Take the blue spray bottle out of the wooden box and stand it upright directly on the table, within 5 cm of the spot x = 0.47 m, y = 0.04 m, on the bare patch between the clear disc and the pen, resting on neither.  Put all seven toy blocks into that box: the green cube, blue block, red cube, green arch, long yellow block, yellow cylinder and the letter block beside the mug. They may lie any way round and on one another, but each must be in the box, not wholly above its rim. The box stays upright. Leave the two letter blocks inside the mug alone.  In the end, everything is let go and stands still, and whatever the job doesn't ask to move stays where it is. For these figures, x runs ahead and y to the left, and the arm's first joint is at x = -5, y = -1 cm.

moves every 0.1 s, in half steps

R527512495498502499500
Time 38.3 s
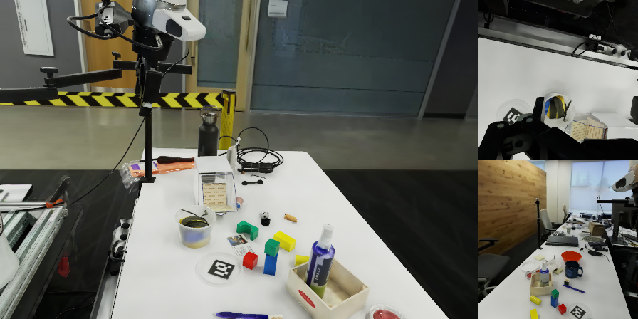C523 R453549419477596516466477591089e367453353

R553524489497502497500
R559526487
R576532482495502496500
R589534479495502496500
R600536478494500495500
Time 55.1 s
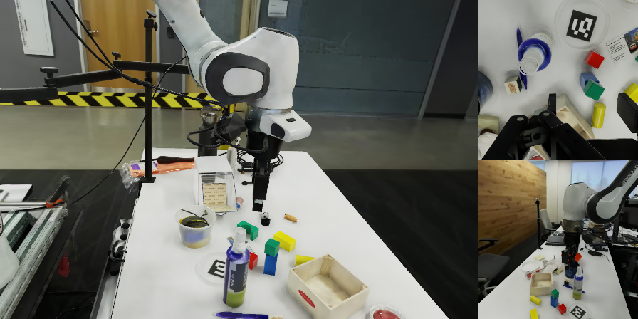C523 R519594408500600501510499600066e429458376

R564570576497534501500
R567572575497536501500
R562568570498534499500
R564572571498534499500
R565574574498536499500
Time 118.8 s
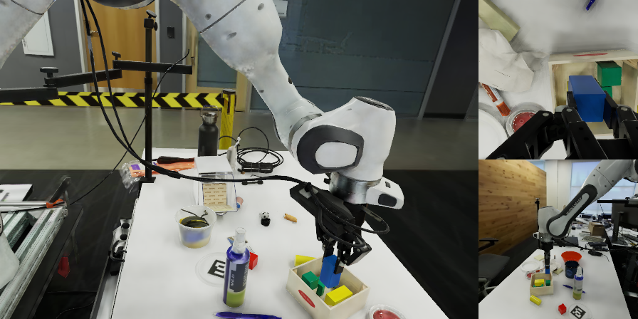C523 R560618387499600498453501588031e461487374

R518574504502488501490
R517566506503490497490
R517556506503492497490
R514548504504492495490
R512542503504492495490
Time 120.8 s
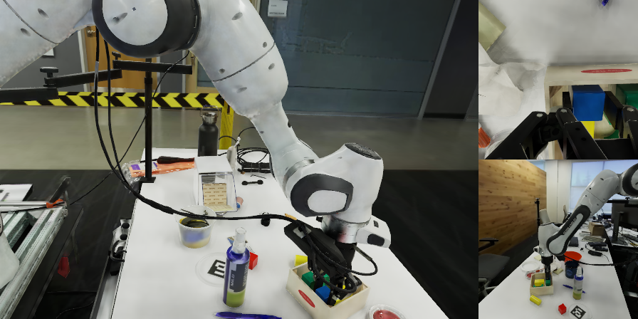C523 R560638387499600498450501587040e468500375

R507500503
R507502503
R505502503
R504502500
hold
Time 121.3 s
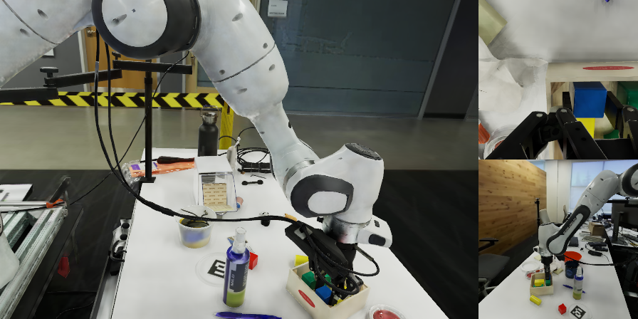C523 R560638387500600499449501586040e468500374

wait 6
R489486499
R478472499
R481444518495510502500
R482416538488520501500
R474422561481534502518
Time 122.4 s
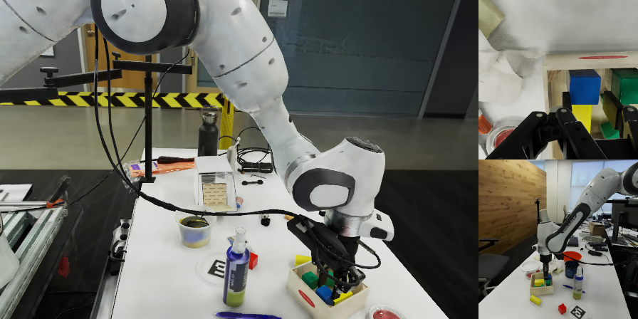C523 R562634391501600498452502588041e467499376

R465436576474544504518
R462462582470548504515
R465480576466550502506
R474490567463550499500
R485496561462550496500
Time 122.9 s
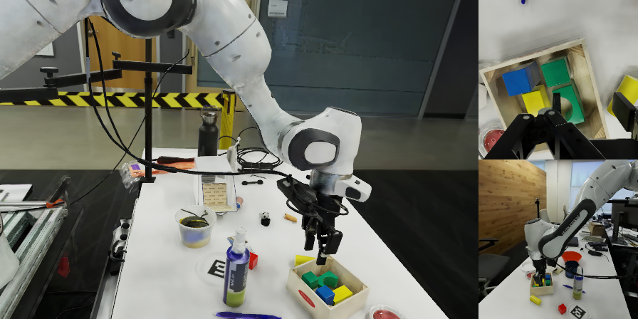C523 R556628408497599487474512596058e462496391

R492502556464550492500
R497504549465546490500
R502504534469536490500
R506510520473528492500
R508514510477524494500
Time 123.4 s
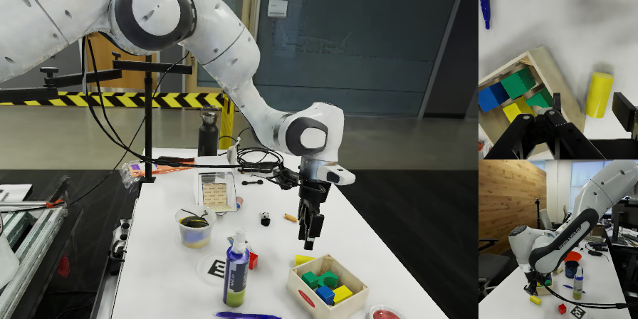C523 R553630421495596473499527596058e459505403

R508516502478520494500
R510514498481516493500
R508510497481514493500
R505506498483512494500
R503502497483512494500
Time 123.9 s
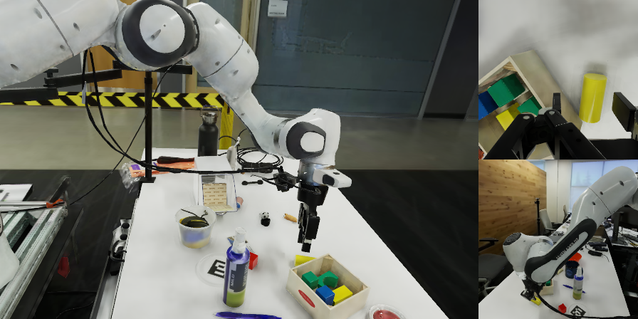C523 R553634424494595469506531595058e460511405

R503502497483512494500
R504500495485512495500
R503496493485508495500
R505492489486508496500
R504490486486506496500
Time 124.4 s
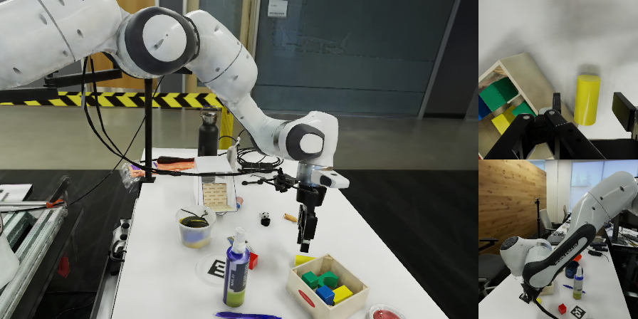C523 R553636425494594468509533594058e460515406

R502488486488506497500
R502486486488506497500
R500486485488506497500
R501488487490504498500
R499494493493502497500
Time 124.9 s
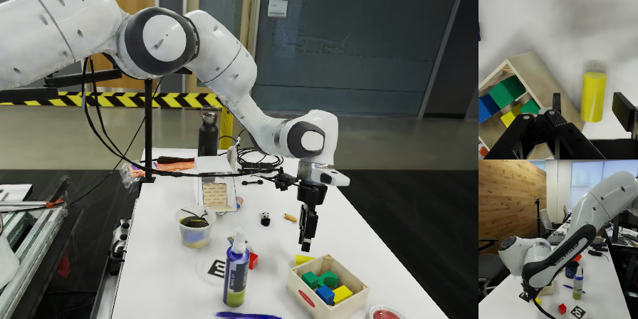C523 R554635424495593464512537592058e460515407

R500498496
hold
hold
hold
hold
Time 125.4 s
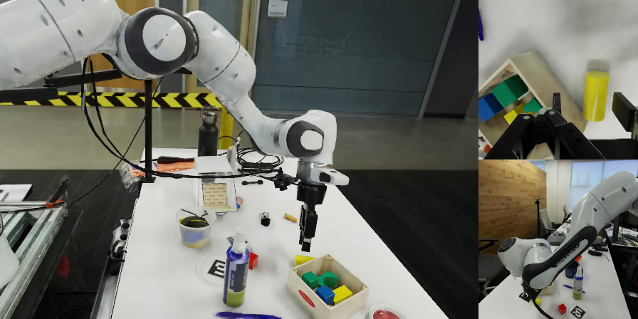C523 R554635424495592462512538592058e460516408

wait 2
R508526506
R518552508
R518568508
R516576508
R508564506
R504548506
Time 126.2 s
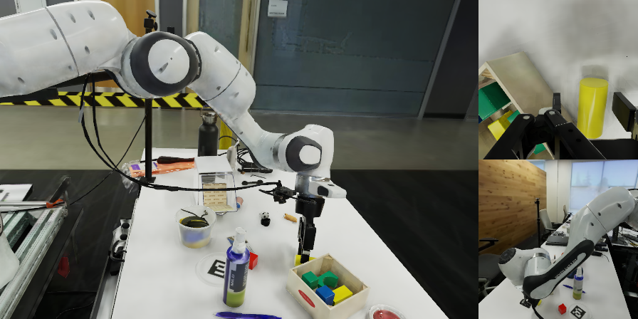C523 R554645423495592460511540591058e461525408

R505526509
R508512512506502501500
R507512510506502501500
R505512509506502501500
R503512508506502501460
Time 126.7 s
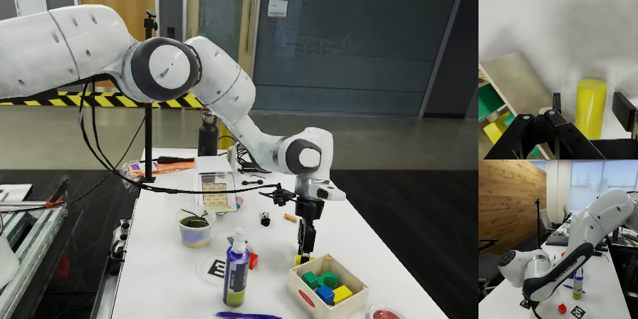C523 R555646423496592460511540591056e461527407

R503514508506502501460
R503514508506502501460
R503512503504502502460
R487494500504502502466
R472476498502502501471
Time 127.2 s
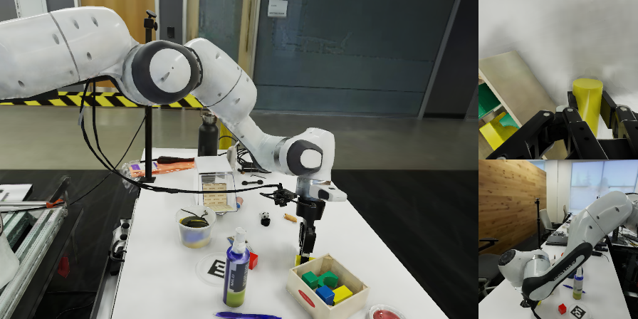C523 R555647424495592462512539591029e461527407

R471442502502500501471
R470406504502500501471
R475374506
R482352505
R478382499
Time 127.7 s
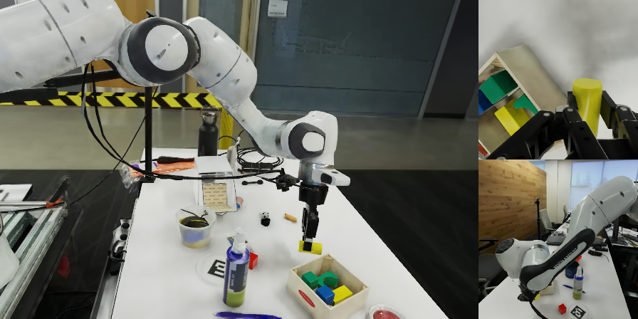C523 R556634426497593464513536592029e460518407

R472418489
R469456486496498505490
R468478483496496505490
R472482485496496505490
R475480487496496505490
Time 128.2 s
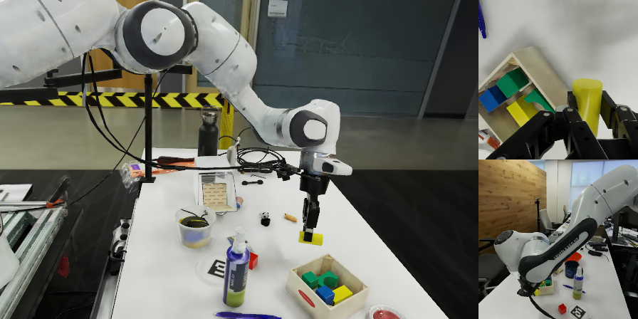C523 R555628426496593464514536592029e459512407

R481478489497496503490
R480484486
R481496485
R485506484
R492512488
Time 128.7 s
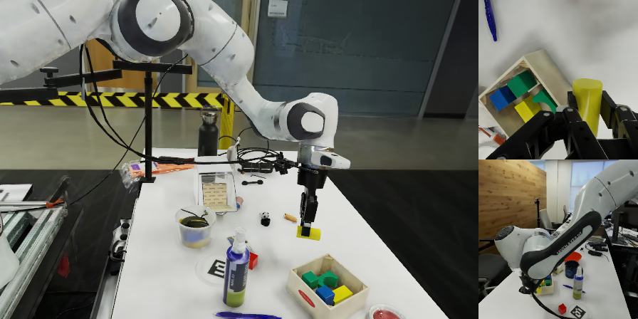C523 R553625425495593463512538592029e457508408

R499512493
R504508500
R509504504
R508502506
R509502504
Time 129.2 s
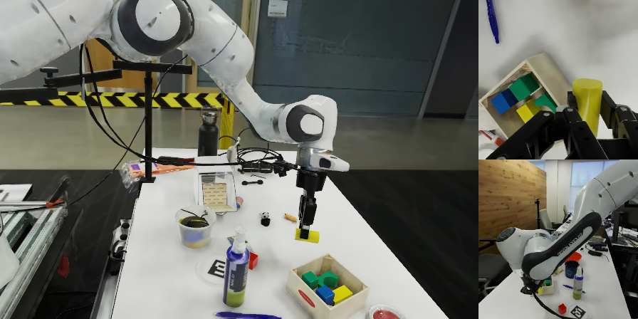C523 R552626424495592462512538592029e457508408

R507502503
R505504503
R505504503
R505504503
R505504503
R505504503
R504504502
R504504502
R502504501
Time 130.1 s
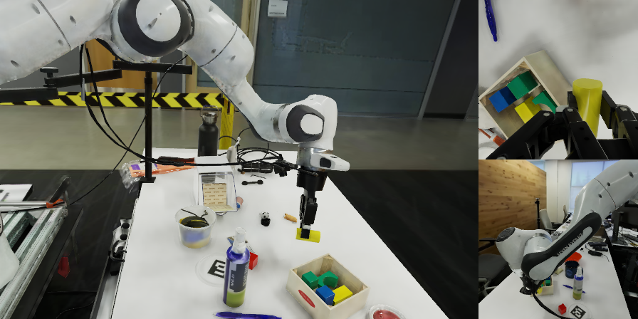C523 R553626425495593462512538592029e457508408

hold
hold
hold
hold
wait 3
R506494483504486502490
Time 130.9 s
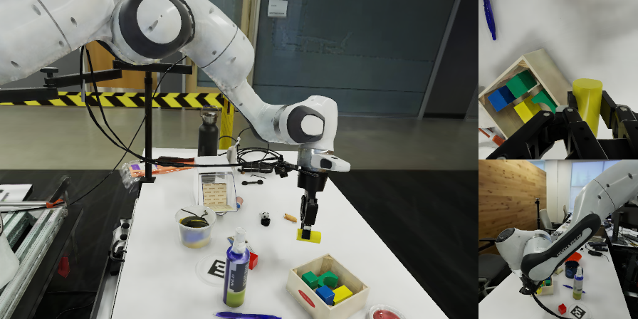C523 R553626425496593462511538592029e458509407

R515490467507472503490
R523486454509458504490
R523482445512452503490
R517476444512450503490
R510470445512448503490
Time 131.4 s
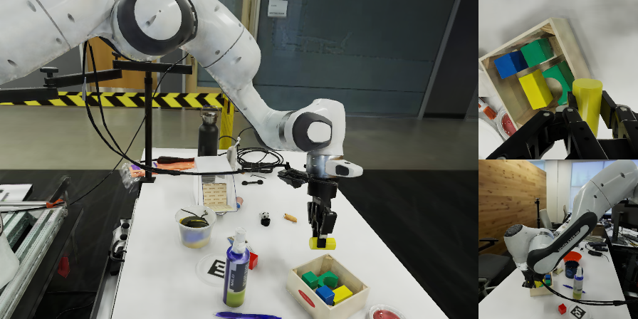C523 R561626417503594465491535593029e460507404

R506470448509448504490
R504472449509446504490
R504486449508446502490
R504502449508446502490
R492524461506460501490
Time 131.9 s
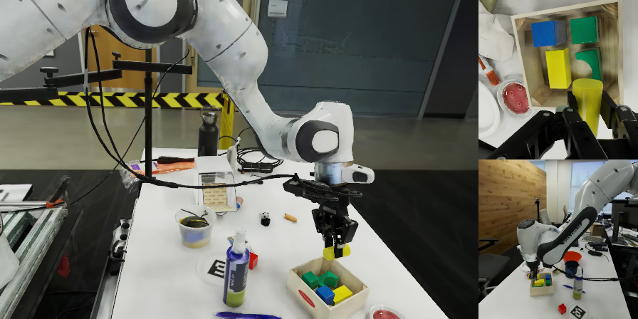C523 R568625406513595472459531586029e461501396

R482536476504472502490
R476540489504482502490
R478538499503488499490
R485534500503490499490
R488530497501492498490
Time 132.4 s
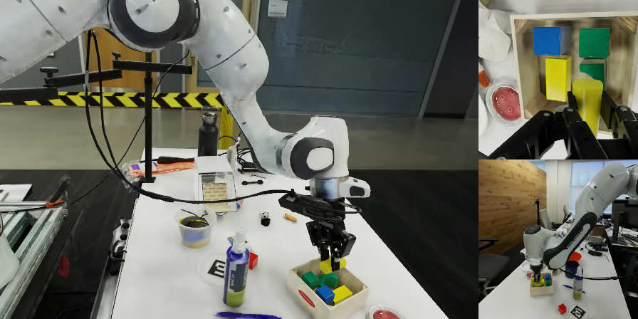C523 R566632404514596474451530582029e463502394

R491524496501494498490
R494522495501494498490
R494518495503494499490
R495512496
R497508497
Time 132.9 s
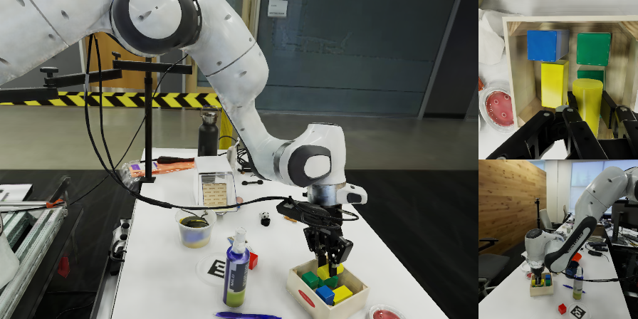C523 R565635404515596474450530581029e463504394

R497504497
hold
R498506499
R498510499
R496510498501498498514
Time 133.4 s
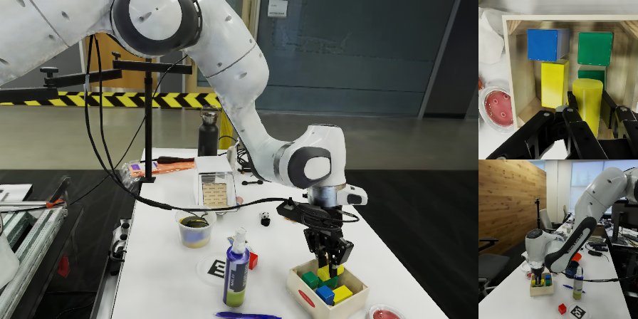C523 R566636404515596475449529581029e464504394

R495508497501498498509
R496506498501498498509
R496502498
R496502498
R496500498
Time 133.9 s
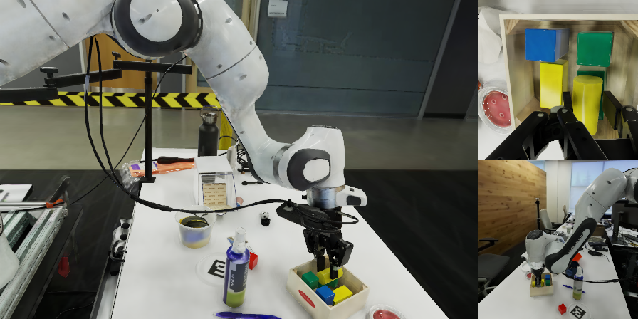C523 R566637404515596475449529581038e464505394

R495502497
R495500497
R495498497
R497496497
R499494497
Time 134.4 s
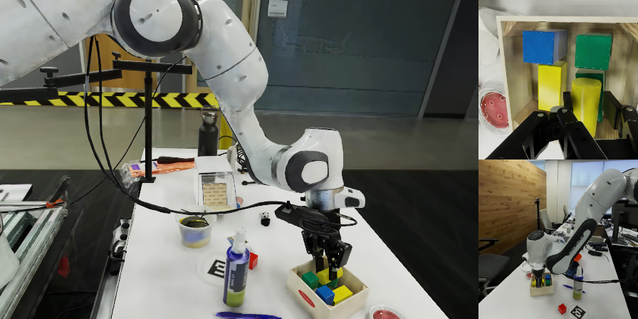C523 R565638404516596476449529581038e464504394

R499494497
R498494499
R498494499
R497494501
R497494501
R497496501
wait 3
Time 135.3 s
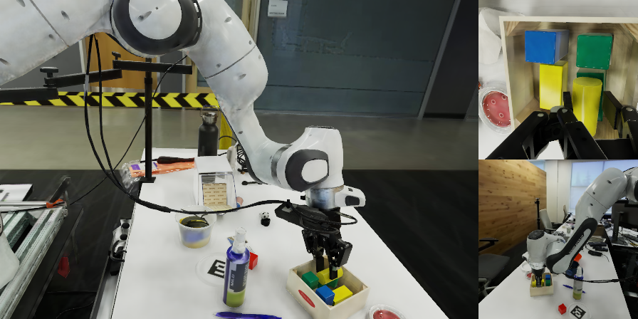C523 R565637404516596475449529581038e463503394

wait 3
R490486498
R480472495
R476432500503508499500
R477396507505514498500
R459404517512528497528
R436426524516542499528
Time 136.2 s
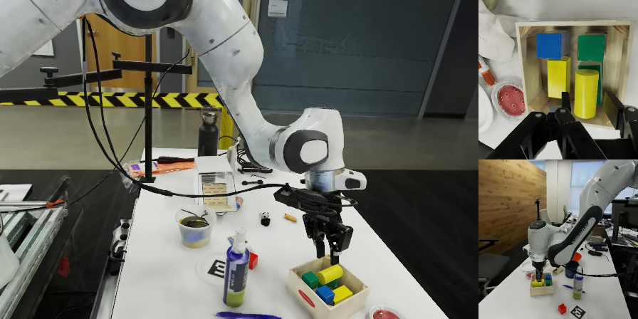C523 R563625405517596477454528584046e459494394

R418466526520552500525
R410494529519556502516
R412510530520558500506
R418512531520558500500
R425510529521558498500
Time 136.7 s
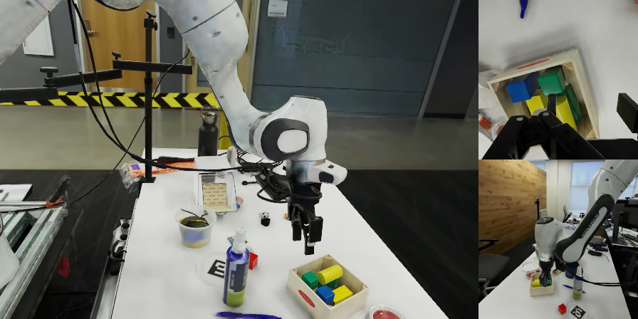C523 R547624410510598483482519597066e453485395

R427506530519558498500
R429504529519560498500
R430502532518560499500
R430502532518560499500
R432502533518560499500
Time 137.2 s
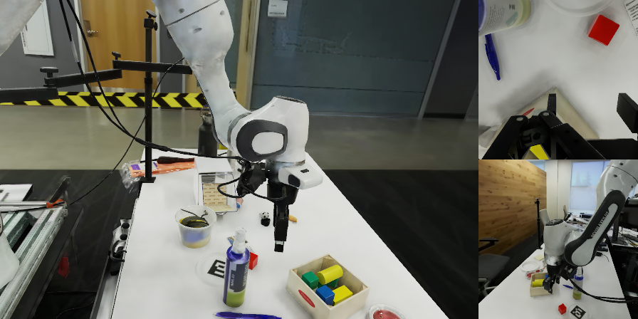C523 R534626414504599490515509598066e449481396

R432506533517558501500
R438506531516554503500
R454504527513544501500
R467510524511536501500
R479514521509530500500
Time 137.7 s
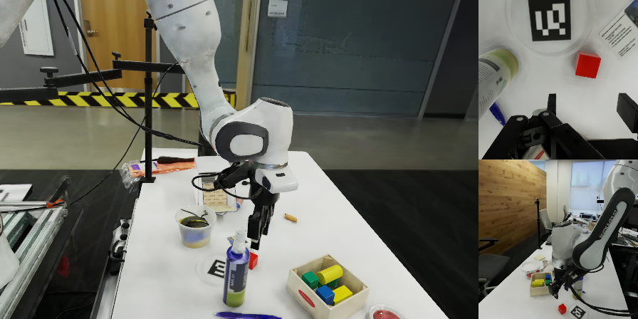C523 R523628418501600495538504593066e446478397

R484520521509526500500
R491520520507522499500
R495520520507520499500
R498520519507518499500
R500522520507518499500
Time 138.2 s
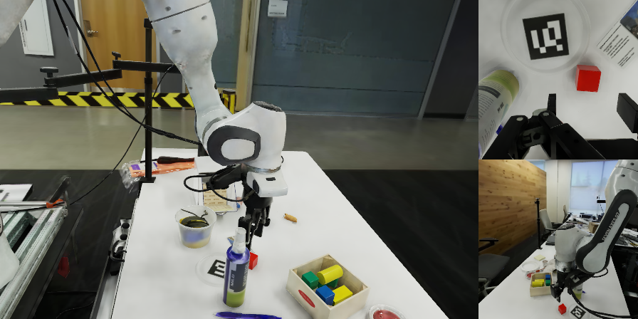C523 R519630419500600497546502589066e446478397

R501524518504518500500
R503524517504516500500
R509520515504514500500
R512518517505512498500
R515516516503510497500
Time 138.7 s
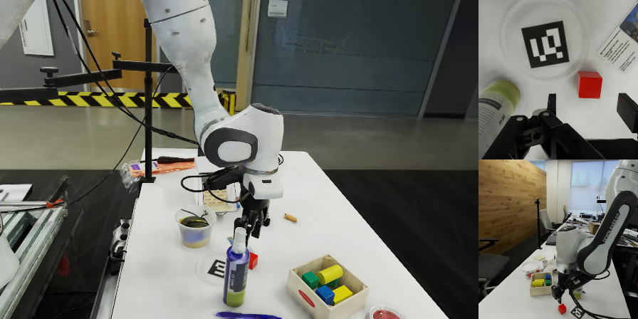C523 R517631419499600498549502587066e446478397

R515514516503510497500
R513514515503508497500
R514514513503506499500
R513512510
R513508506
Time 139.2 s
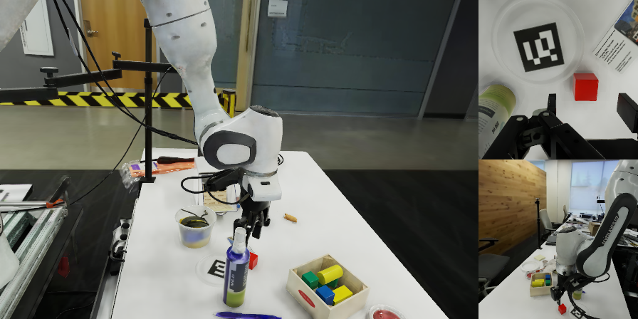C523 R518633421500600499552501585066e447480398

R511504505
R506500501
hold
hold
R496496498
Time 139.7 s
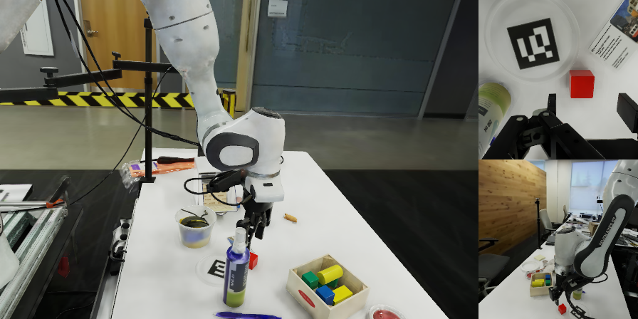C523 R519634421500600500553500585066e448481398

R496498500
R496498500
R496498498
R496498498
R496498498
R496498498
R505524503
R515550507
R516566508
R517576506
R513566501
R511554501
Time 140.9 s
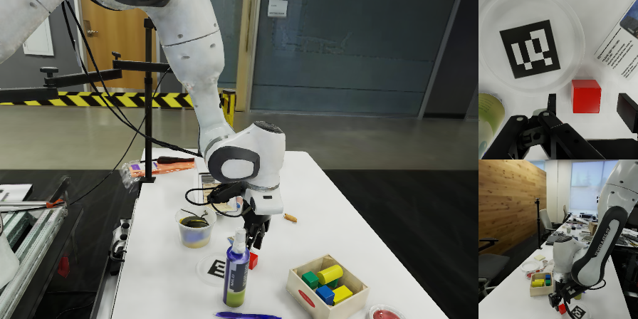C523 R519643421498600499553502585066e452487400

R510534502
R511518505
R513508506
R513504506
R512506503503498495460
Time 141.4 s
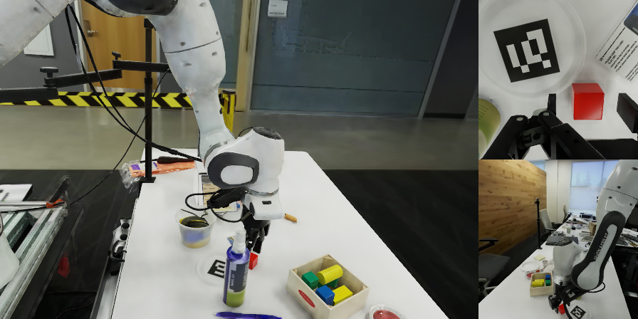C523 R520645422499600499553502585065e453489401

R508508502502498496460
R504508500501498498460
R503506499500500500460
R502504501500500500460
R502500501500500500467
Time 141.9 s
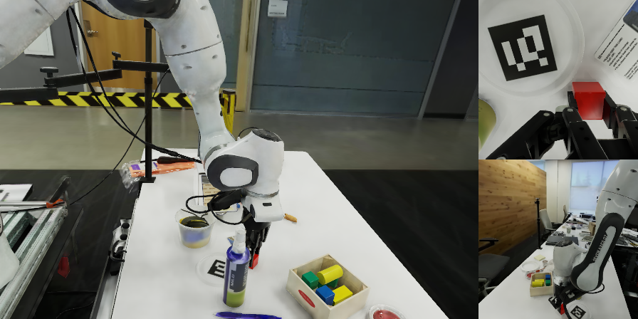C523 R521646422500600499553501585029e453490401

R489484495500500500471
R478468490500500500471
R480432491500500500471
R482398492
R485368493
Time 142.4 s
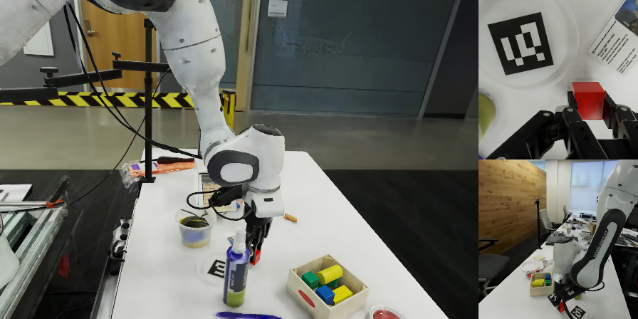C523 R522641422501600501553499585029e452487400

R484352492
R476382491
R468422488496498505490
R464458483496498505490
R463482479493498506490
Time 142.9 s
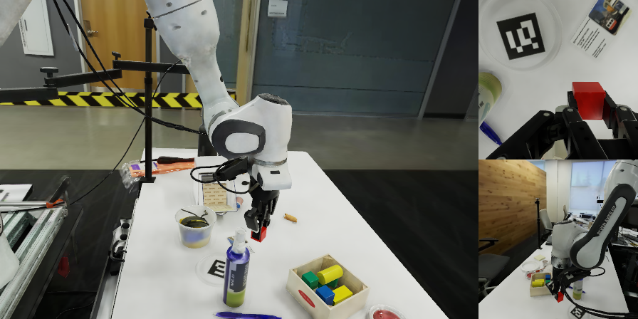C523 R523626424502600503553497585029e445477397

R468488479493498506490
R473486483494498504490
R479484488
R485482493
R490486498
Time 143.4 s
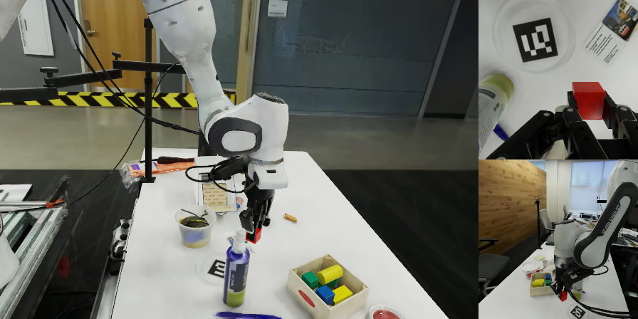C523 R520625421500600500551500586029e444476396

R496492498
hold
R502504501
R504506502
R504506502
